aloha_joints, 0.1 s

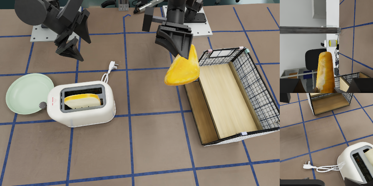R joints 20 116 121 -66 -36 -44, 405 -145 246, 16 69 -71, 97 -26 -3, 74. L joints -34 99 78 5 -22 82, 489 175 299, 95 -18 -26, -27 1 -96, 27. Camera 778 -5 702, -41 8 -91, 6 100 6
[-0.585, 1.734, 1.365, 0.082, -0.379, 1.423, 0.36, 0.357, 2.029, 2.113, -1.152, -0.625, -0.776, 1.00]

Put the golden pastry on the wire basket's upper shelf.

[-0.545, 1.765, 1.481, -0.023, -0.517, 1.347, 0.33, 0.356, 2.029, 2.113, -1.152, -0.625, -0.776, 1.00]
